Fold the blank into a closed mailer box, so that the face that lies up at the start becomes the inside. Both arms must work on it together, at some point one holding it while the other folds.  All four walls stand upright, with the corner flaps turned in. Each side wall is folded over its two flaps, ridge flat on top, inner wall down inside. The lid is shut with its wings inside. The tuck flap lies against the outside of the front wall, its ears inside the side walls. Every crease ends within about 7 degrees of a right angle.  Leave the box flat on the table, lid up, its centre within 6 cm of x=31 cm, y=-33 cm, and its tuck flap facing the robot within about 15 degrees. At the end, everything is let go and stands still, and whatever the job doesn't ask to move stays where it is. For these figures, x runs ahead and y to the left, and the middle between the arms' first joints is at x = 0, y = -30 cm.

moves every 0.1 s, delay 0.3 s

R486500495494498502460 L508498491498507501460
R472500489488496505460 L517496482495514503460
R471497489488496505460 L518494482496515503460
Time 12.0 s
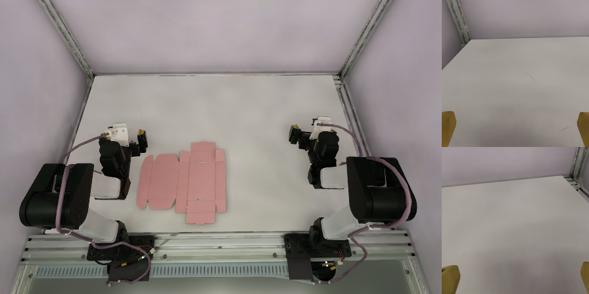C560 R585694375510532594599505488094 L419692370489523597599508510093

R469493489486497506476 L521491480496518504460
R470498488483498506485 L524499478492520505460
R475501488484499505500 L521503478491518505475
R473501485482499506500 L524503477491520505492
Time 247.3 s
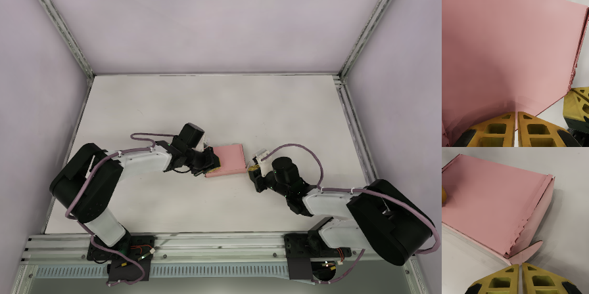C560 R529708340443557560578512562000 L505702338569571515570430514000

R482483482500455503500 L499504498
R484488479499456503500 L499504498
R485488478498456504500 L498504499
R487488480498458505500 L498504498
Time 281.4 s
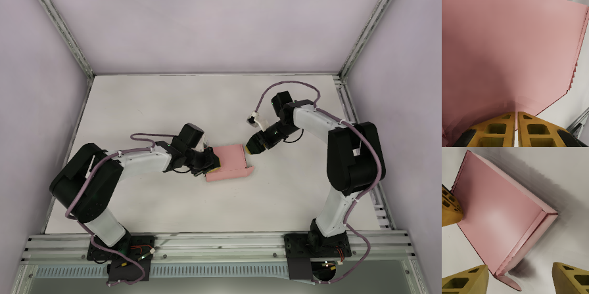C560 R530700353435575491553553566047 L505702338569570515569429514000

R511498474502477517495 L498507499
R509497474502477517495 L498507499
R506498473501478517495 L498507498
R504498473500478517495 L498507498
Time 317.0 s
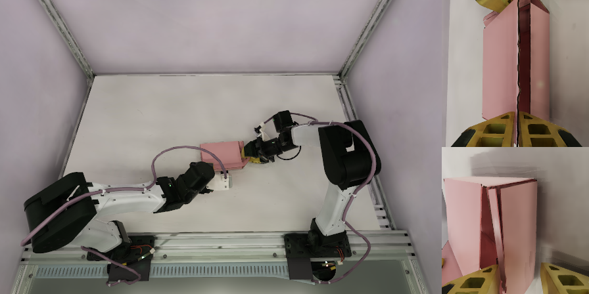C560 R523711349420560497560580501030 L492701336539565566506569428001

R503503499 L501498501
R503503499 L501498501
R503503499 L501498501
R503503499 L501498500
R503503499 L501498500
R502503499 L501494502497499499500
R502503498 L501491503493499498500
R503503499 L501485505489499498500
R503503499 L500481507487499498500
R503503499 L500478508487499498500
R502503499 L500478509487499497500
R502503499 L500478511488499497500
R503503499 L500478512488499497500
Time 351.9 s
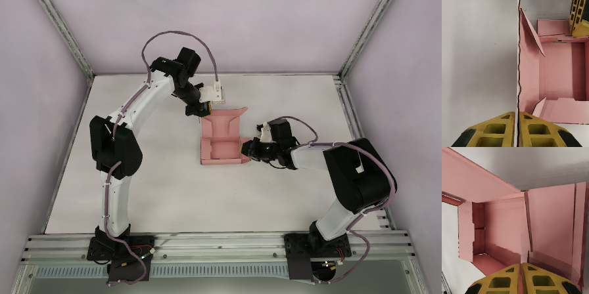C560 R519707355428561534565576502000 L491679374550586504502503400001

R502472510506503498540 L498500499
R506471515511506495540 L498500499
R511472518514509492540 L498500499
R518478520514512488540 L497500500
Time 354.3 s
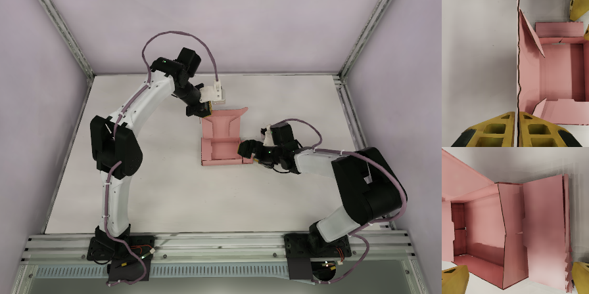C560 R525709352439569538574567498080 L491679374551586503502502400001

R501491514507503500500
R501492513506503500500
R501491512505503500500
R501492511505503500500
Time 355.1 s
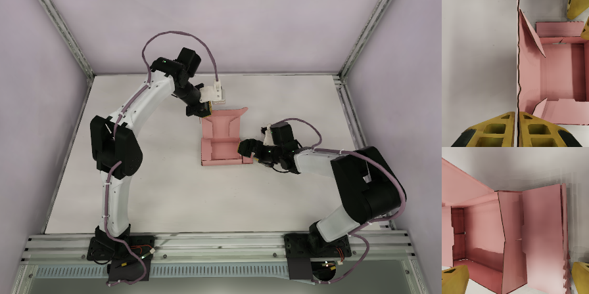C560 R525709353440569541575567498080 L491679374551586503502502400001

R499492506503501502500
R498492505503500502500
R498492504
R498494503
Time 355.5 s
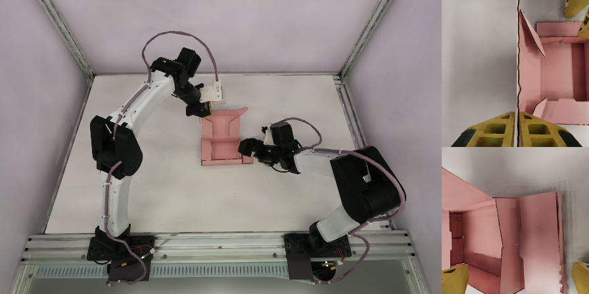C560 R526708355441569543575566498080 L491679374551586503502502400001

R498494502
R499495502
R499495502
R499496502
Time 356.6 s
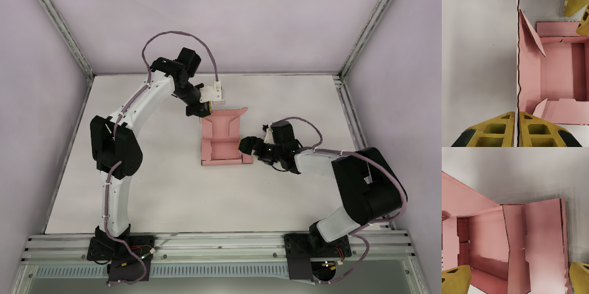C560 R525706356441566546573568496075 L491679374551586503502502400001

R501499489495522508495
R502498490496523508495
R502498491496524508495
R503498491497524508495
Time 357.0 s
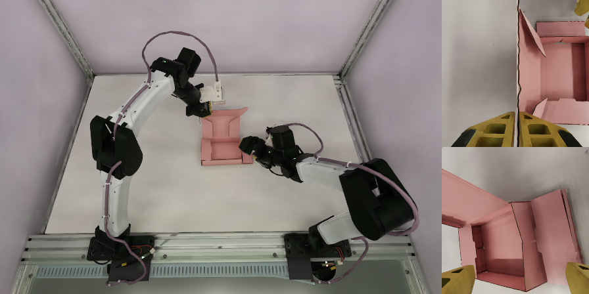C560 R524703353445563554565573481068 L491679374551586503502502400001

R504500492497525508495
R505501491497525508495
R506501491497525508495
R507501491497526508495
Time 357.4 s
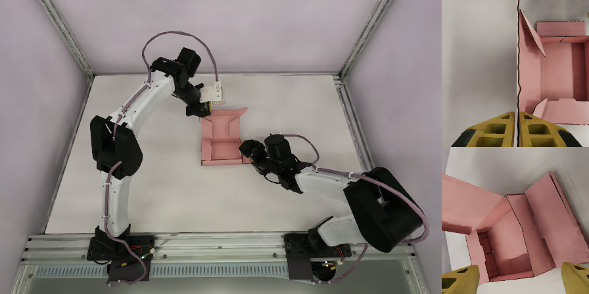C560 R522702349451562562554577466061 L491679374551586503502502400001

R507504493497526508495
R507507494497526508500
R509511498497526507500
R509515501496525506500
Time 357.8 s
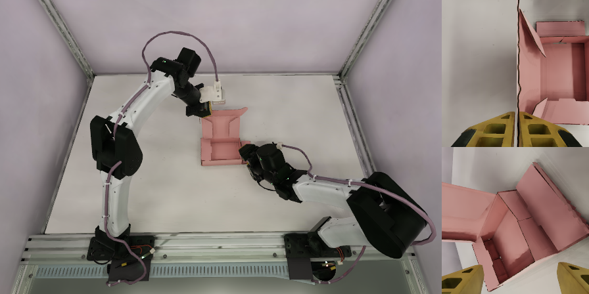C560 R520701346460560569539579453054 L491679374551586503502502400001

R511516502496520503500
R509514504498514501500
R505509505500508500500
R502509505500505499500
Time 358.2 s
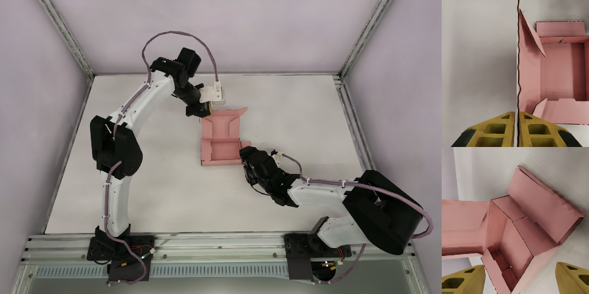C560 R520703345470560574521580443053 L491679374551586503502502400001

R502509503501503498500
R502507502501503498500
R503506502501502497500
R504506501500502497500
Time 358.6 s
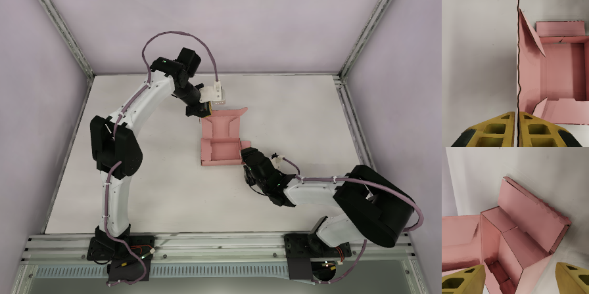C560 R521705347472560575517580442053 L491679374551586503502502400001

R504506500500502497500
R504507499500502497500
R504507499500502496500
R504506499500501497500
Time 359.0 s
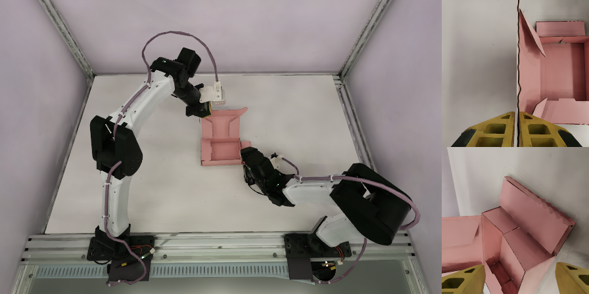C560 R520705347472559575516580443053 L491679374551586503502502400001

R502504499
R501502498
R501503498
R501502498
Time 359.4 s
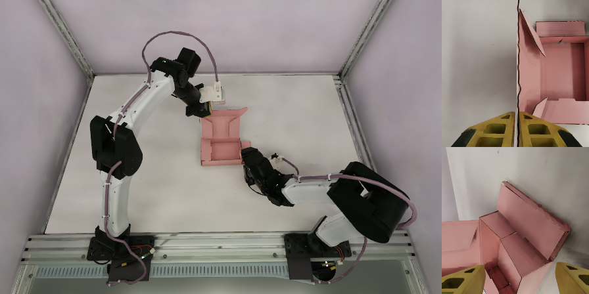C560 R521706348475560576516580442053 L491679374551586503502502400001

R501502498
R501502498
R501503498
R501502498
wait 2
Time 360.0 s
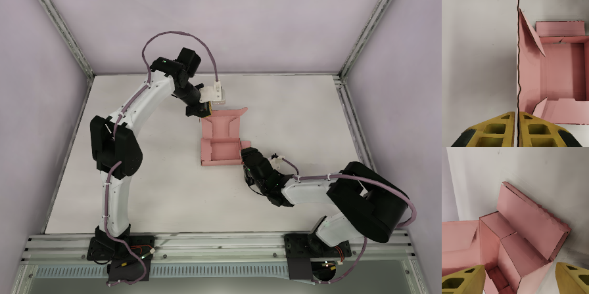C560 R521706347475560576516580443053 L491679374551586503502502400001

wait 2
R498502502
R498504503
R498504503
R497503504
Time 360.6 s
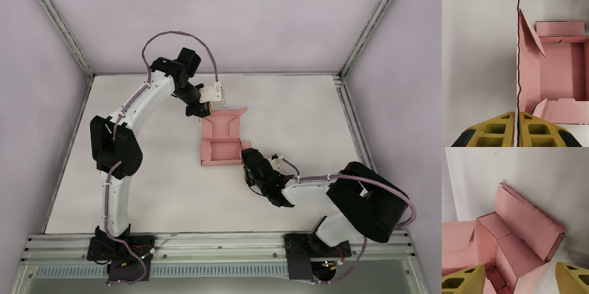C560 R521707347475560576517580442053 L491679374551586503502502400001

R497502506
R497502506
R497500506
R498500504
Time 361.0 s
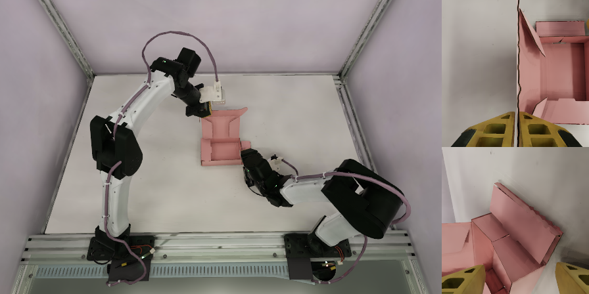C560 R521709347475561576517580442053 L491679374551586503502502400001

R498500503
R498501503
R499501503
R498500503
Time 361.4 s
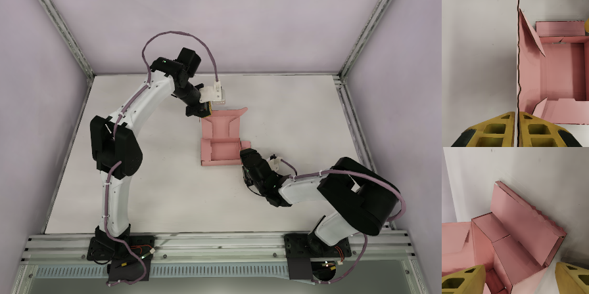C560 R521709348475559576517580443053 L491679374551586503502502400001

R499501502
hold
hold
hold
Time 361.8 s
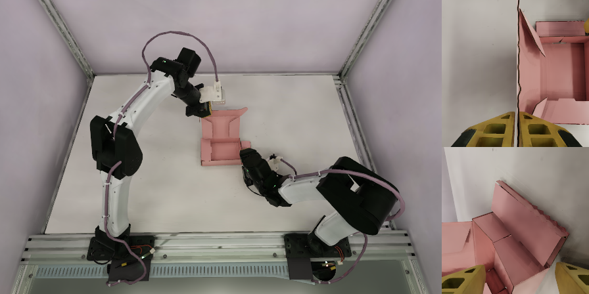C560 R520709349475559577517581443053 L491679374551586503502502400001

hold
hold
hold
hold
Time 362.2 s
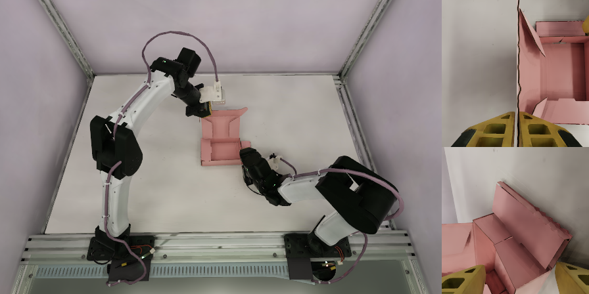C560 R520709349475559577517581443053 L491679374551586503502502400001

R499502499
R499503500
R499503501
R500503502
R501503503
R501502503
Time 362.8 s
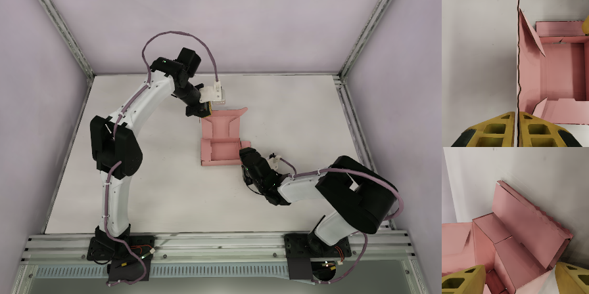C560 R520709349474560576517580443053 L491679374551586503502502400001

R501502504
R501502504
R501501504
R501500503
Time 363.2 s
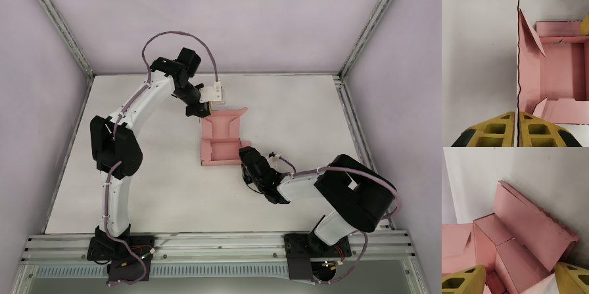C560 R520709350474560576517580443053 L491679374551586503502502400001

R501498503
R502496503
R501496503
R501496502
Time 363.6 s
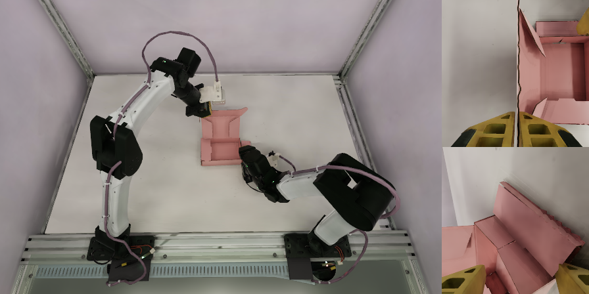C560 R520709351474560576517580442053 L491679374551586503502502400001

R501496502
R501496501
R501496501
R501496501
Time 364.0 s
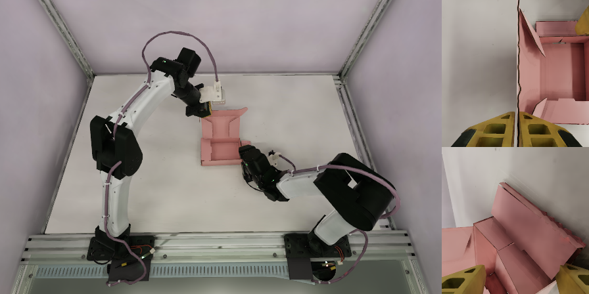C560 R520709351474561575518579442053 L491679374551586503502502400001

R501496501
R501496501
R501496501
R501496501
R501496501
R501496501
R500497502
R500498502
R500498502
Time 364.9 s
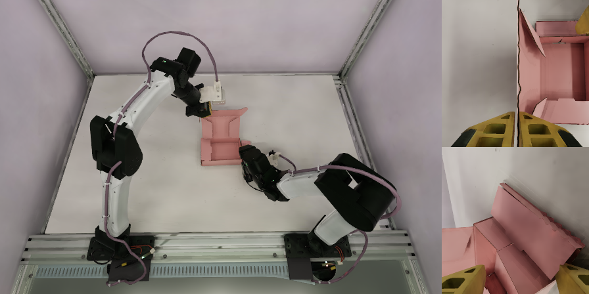C560 R520709351474561575518579442053 L491679374551586503502502400001

R500498502
R500498501
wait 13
R500497501
R500495501
R501493502
R502493502
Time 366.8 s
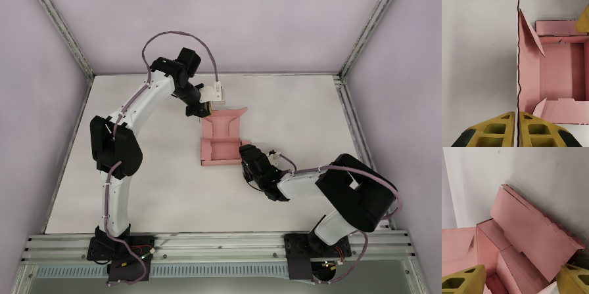C560 R520708352475560576518580442053 L491679374551586503502502400001

R505495501
R507497501497500497500
R508500500497500497500
R508502499496499496500
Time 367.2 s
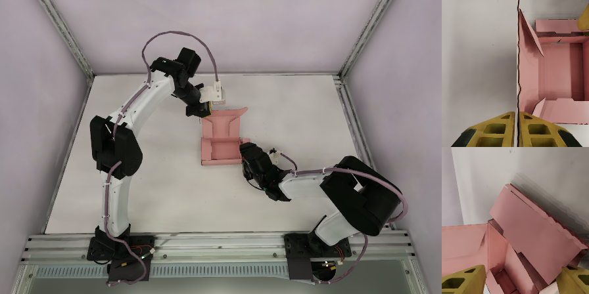C560 R520704353474557578515582445053 L491679374551586503502502400001

R508504498496498496500
R509506497495498496500
R507508496495497497500
R505510494494497497500
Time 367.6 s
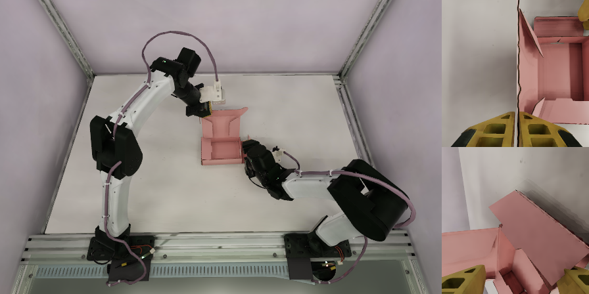C560 R522702354475556579514583445053 L491679374551586503502502400001

R502512492494496497500
R501514491493495497500
R500514491493495497500
R500514490493495497500
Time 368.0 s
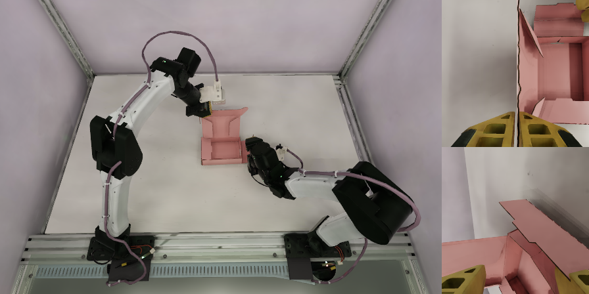C560 R525700356477555580513583446053 L491679374551586503502502400001

R500514490493496497500
R499514490493496497500
R500513492494496498500
R500509494496497498500
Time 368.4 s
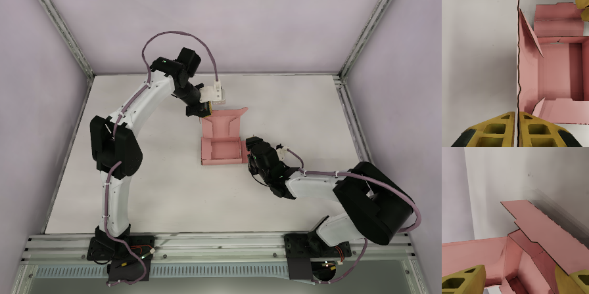C560 R525700355477556580513583446053 L491679374551586503502502400001

R500506496
R501504497
R501503499
R501502499
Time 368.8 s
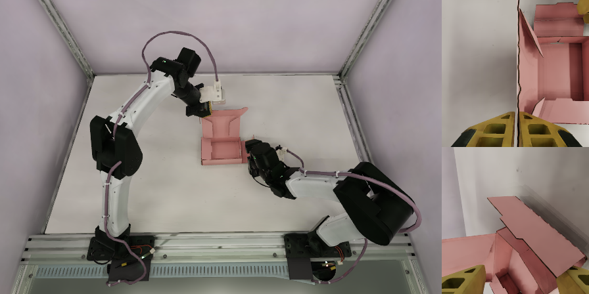C560 R525703353475560576517580443053 L491679374551586503502502400001

R501502499
R501502499
hold
hold
hold
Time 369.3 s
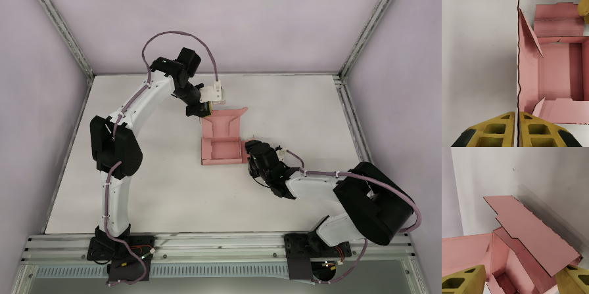C560 R525703353475560576518580442053 L491679374551586503502502400001

hold
R500497498
R500494494
R502490488
R504485482
R506489480501495498500
R508497481501488496500
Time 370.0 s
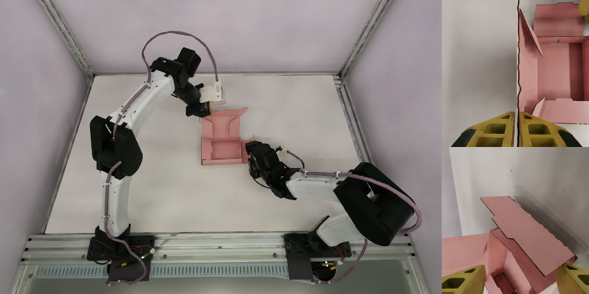C560 R525703352475561575518579442053 L491679374551586503502502400001

R509506484500482493500
R506508485499477492500
R503504490500474493505 L499499500501500499500
R500502492501472494505 L497499500501500498500
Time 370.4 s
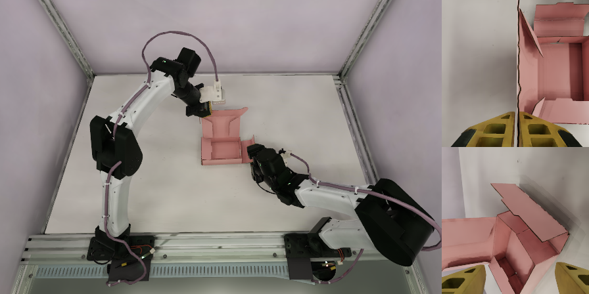C560 R527700346469559574524581446053 L491679374551586503502502400001

R499503495502470494509 L496499499501500497500
R497505495501469494507 L495499500500500496500
R495506496501468494509 L496499500500501496500
R492507497501467494506 L496499501499501495500
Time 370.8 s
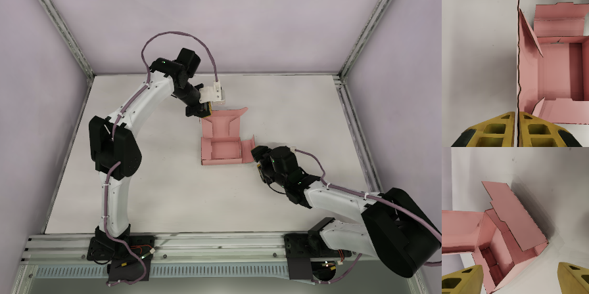C560 R531702345460561568538579451058 L491679373551586503502503400001

R489503502502467495509 L496500501499501496500
R486496506504467497506 L497500501499501496500
R485493508504468497509 L498500501
R485494507503468497507
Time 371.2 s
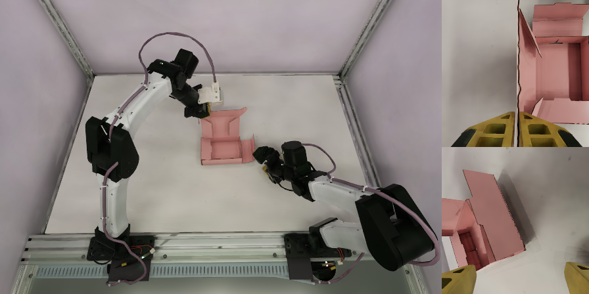C560 R534706344450566556555574462069 L490678373553585503502503400001

R486496506502468497500
R488498504502469496500
R489499503501477498500
R491498502499485500500
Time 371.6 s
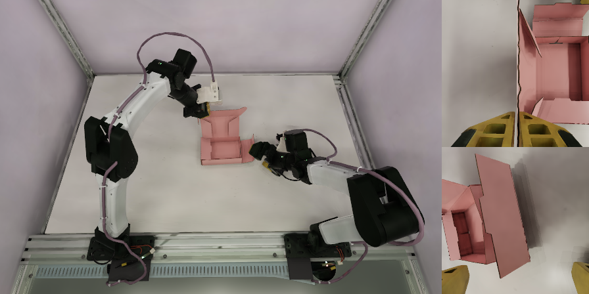C560 R533706348440568542567572481079 L490678373554584503502502400001

R492498503498491502500
R493497506498495502500
R493496509499496503500
R493495511499497503500
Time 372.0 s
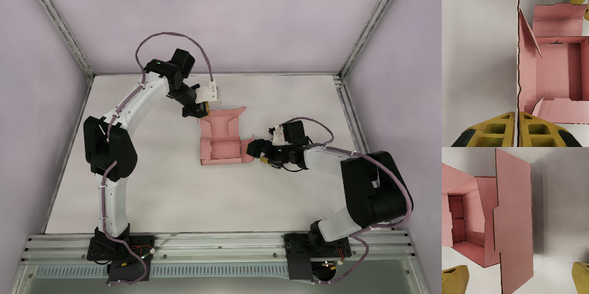C560 R531707350435570530573568497080 L489678373555583502501502400001

R493495509499498503500
R494495507498498503500
R495495504498498503500
R495495504498498503500
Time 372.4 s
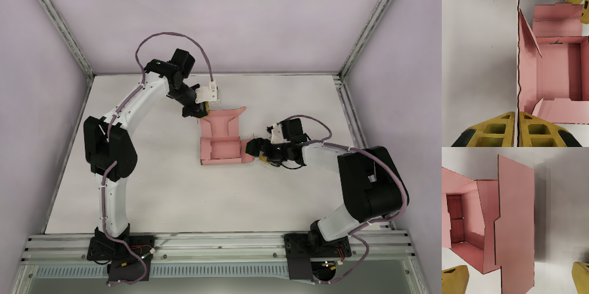C560 R531708351435570529573568498080 L489678373555583502501502400001

R495495503499498503500
R495495503499498503500
R496495503499499503500
R498497501
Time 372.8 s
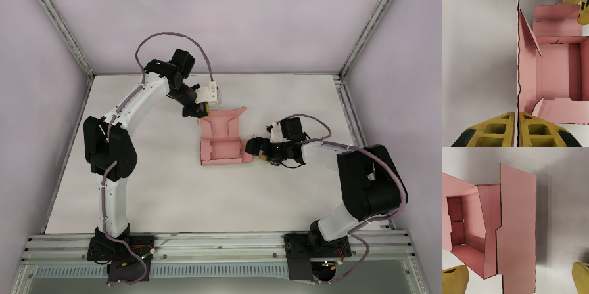C560 R530707352435570529573569498080 L489678373556583502501502400001

hold
hold
hold
hold
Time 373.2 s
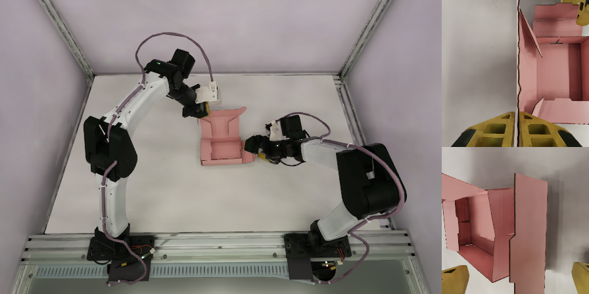C560 R529706353433569528571570499080 L490678372556583502501501400001

hold
R496503499
R491505497500500500500
R487506497
R484505499
R483503501
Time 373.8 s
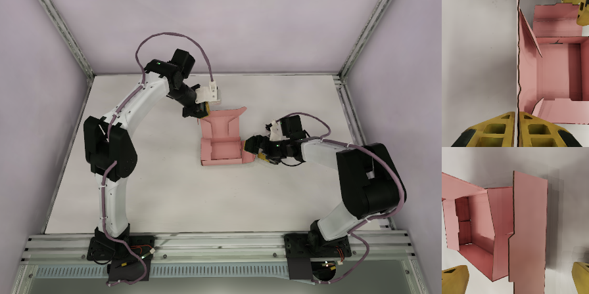C560 R529707352433569527571570498080 L490678372556583502501501400001

R484502503503501499500
R488500505503502498500
R492498507504503498500
R496495510506504498500
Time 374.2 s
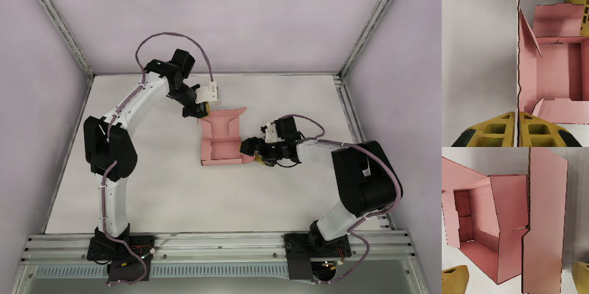C560 R524708350431569523570571498080 L490678372556583502501501400001

R497492512508506499500
R496488513509506499500 L501500501501500501500
R494485513511507499500 L502501501501500502500
R492484512511507499500 L502501501501500503500
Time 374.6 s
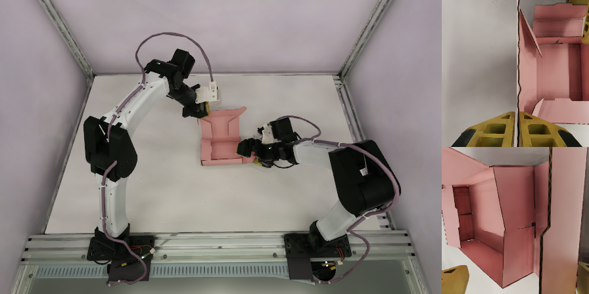C560 R522708350432569523571571496080 L490678372556583502501501400001

R491481513512508499500 L502501502501499504500
R491482512513509500500 L503501502501499504500
R491484512513509500500 L504501502500499504500
R494487510511508500500 L503502501499499504500
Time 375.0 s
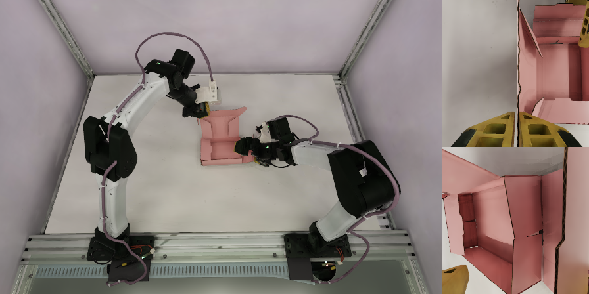C560 R520707351433569527571570496080 L489678373556583502501502400001

R495488510510507500500 L502504500498499504500
R495489509510507500500 L501506498497499505500
R494489508510506500500 L502506497497499505500
R493489508510506500500 L502506496497499504500
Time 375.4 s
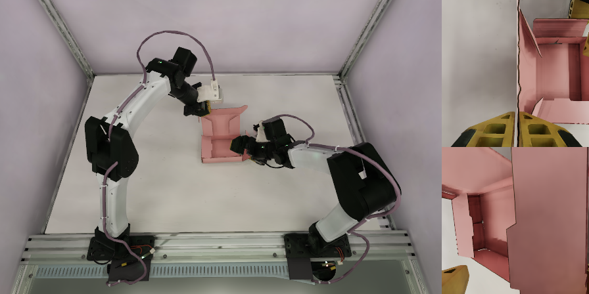C560 R517705353435568534571570496080 L490677374555584504501505400001

R493489508510507501500 L501506496497499503500
R495490508509506501500 L500505496497499503500
R496490508509505501500 L501505495497499503500
R498490507509504501500 L501505495496499502500
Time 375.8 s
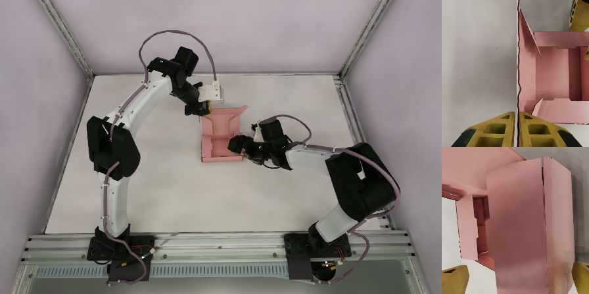C560 R515705354437568538572570496080 L491678374553585505501505400001

R498490506508504501500 L501504496497500502500
R498491506508503501500 L501503497
R498491505507503501500 L501502497
R498490505507502502500 L500501497
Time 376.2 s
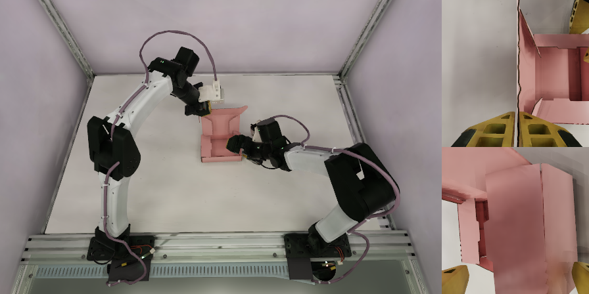C560 R514705354437567540572570496080 L491678374552585504501504400001

R499490505506502502500 L500501498
R499490505505501502500
R499492504503501501500
R499496502
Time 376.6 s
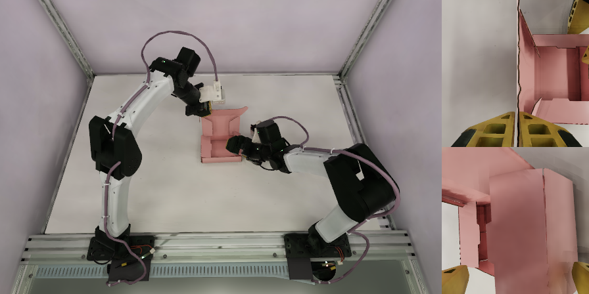C560 R514705355438566543572570497080 L491678374551586504502503400001

hold
hold
hold
R507498502500498500500
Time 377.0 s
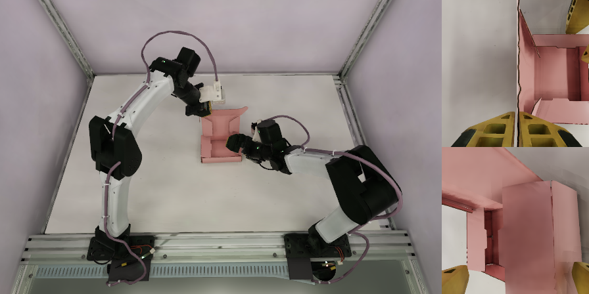C560 R514703356438564546571570498080 L491678374551586504502503400001

R516496504499497500500
R524499505
R528504504498497500500
R519509497497496499500
R509514492495495499500
R503517490495495499500
